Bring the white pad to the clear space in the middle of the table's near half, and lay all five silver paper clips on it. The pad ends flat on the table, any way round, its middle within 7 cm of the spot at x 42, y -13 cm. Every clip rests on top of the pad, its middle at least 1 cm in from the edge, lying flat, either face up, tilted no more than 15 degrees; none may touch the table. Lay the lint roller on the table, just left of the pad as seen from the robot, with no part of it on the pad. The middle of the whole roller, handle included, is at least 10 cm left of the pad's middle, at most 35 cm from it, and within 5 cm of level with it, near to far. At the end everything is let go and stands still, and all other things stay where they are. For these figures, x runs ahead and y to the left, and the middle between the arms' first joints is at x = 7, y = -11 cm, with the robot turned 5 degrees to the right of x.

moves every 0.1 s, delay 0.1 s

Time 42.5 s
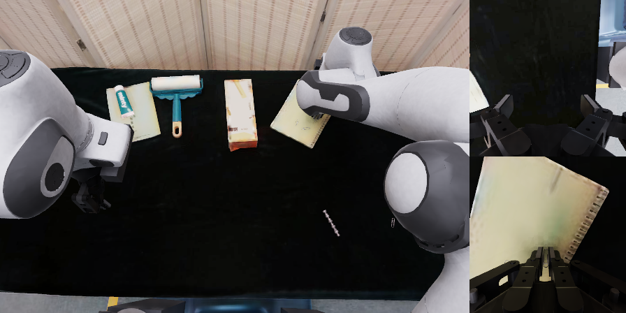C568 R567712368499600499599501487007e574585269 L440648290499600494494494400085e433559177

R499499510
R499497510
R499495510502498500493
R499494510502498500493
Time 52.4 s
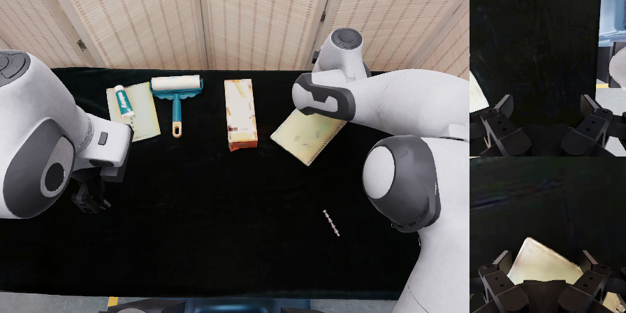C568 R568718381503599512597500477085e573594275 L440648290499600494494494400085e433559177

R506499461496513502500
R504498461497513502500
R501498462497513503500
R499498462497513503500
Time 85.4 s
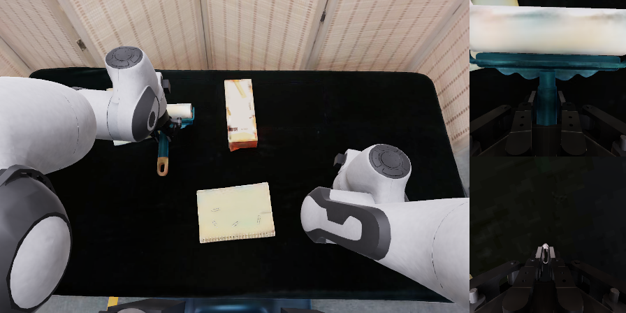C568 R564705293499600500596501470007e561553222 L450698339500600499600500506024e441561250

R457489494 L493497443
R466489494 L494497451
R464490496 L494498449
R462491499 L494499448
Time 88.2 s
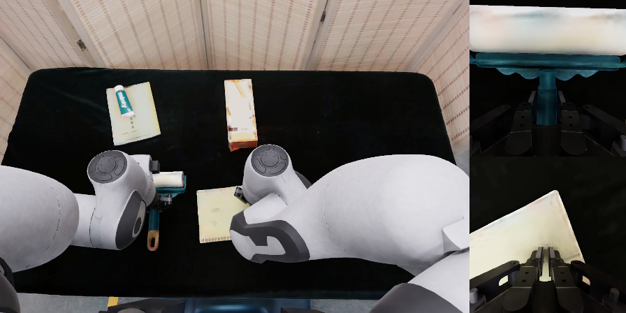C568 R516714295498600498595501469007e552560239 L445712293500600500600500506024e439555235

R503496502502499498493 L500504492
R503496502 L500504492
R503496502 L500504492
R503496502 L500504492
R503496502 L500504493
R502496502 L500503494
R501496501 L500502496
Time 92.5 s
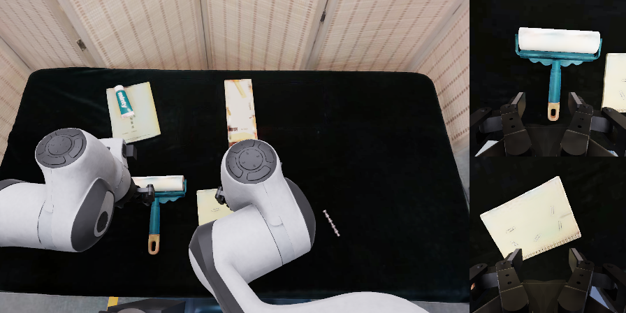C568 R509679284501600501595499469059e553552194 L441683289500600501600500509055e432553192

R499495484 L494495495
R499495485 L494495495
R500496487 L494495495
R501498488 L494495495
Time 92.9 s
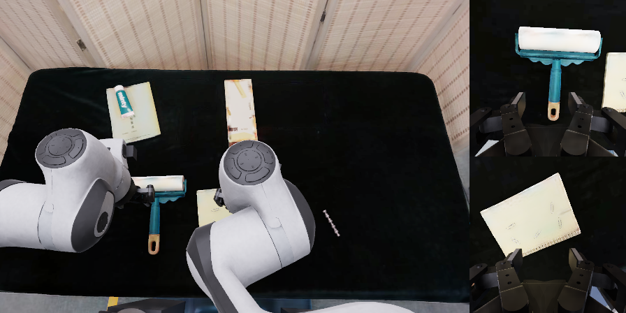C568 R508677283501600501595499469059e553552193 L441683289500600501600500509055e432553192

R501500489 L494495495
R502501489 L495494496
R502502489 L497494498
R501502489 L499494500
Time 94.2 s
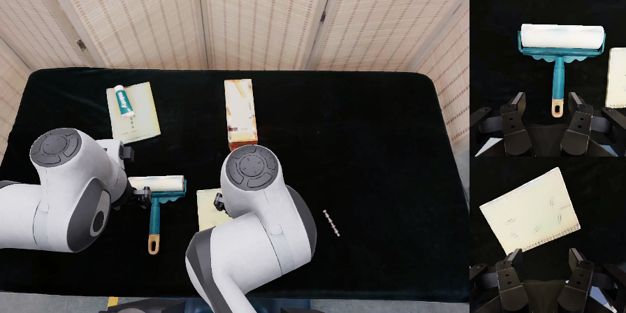C568 R508677280500600500595500469059e553553190 L439683288500600499600500506055e433554191

L501497500
L502498500
L502499499
L502500499
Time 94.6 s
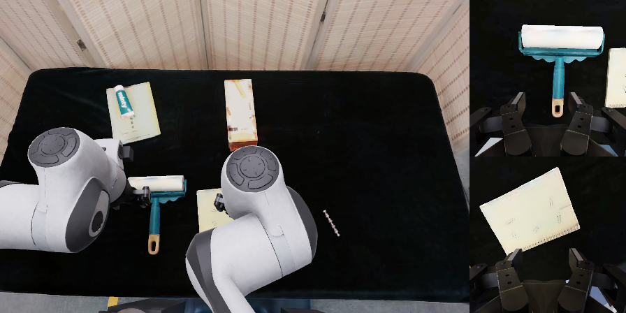C568 R508677280500600500595500470059e553553189 L439682288500600499600500506055e433554190

hold
hold
hold
hold
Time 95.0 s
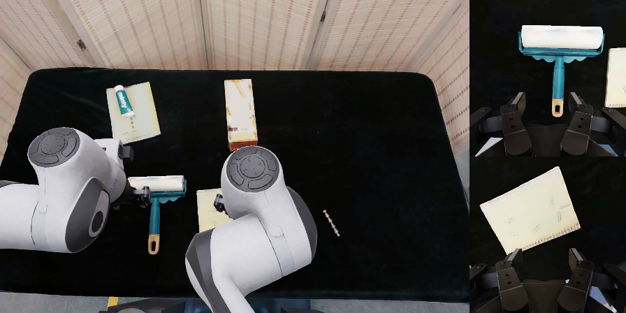C568 R508677280500600500595500470059e553553189 L439682288500600499600500506055e433554190

hold
hold
hold
hold
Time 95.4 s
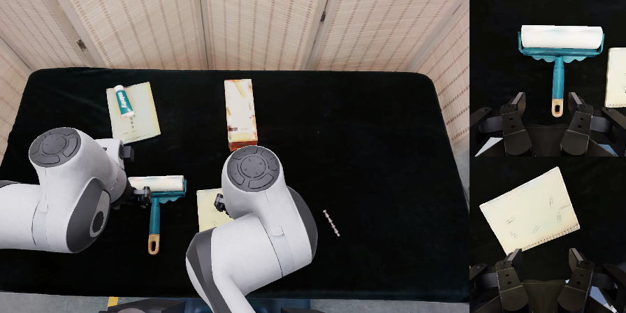C568 R508677280500600500595500470059e553553189 L439682288500600499600500506055e433554190

hold
hold
hold
hold
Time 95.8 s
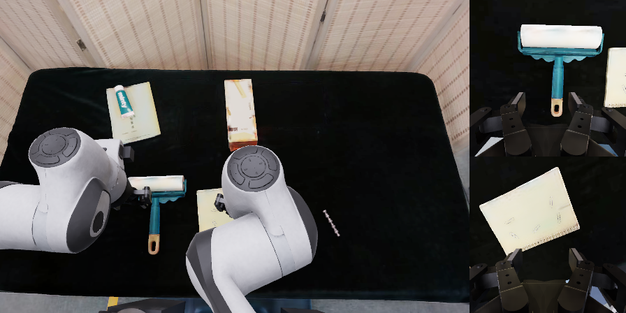C568 R508677280500600500595500470059e553553189 L439682288500600499600500506055e433554190

hold
hold
hold
hold
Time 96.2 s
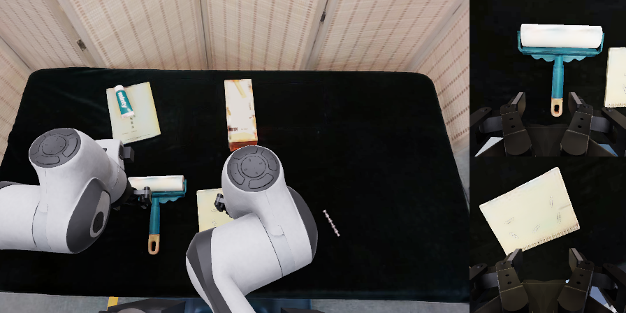C568 R508677280500600500595500470059e553553189 L439682288500600499600500506055e433554190

hold
hold
hold
hold
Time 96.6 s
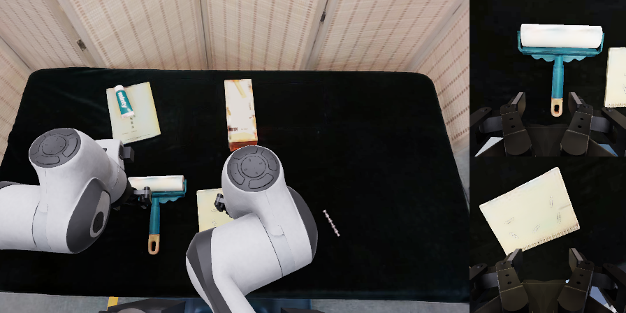C568 R508677280500600500595500470059e553553189 L439682288500600499600500506055e433554190

done
